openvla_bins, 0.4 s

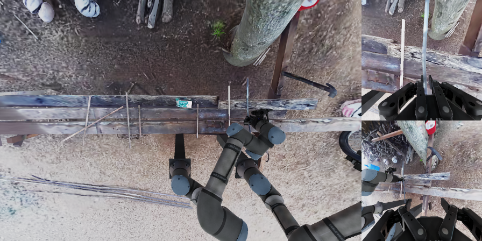R 822 161 805, -39 -49 78, 92 -20 33, 88. L 441 -20 1078, -3 -31 95, 98 -18 -3, 19. Camera 1147, 1 21 -98

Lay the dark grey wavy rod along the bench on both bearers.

128 128 128 128 128 128 255 50 103 117 125 138 91 1
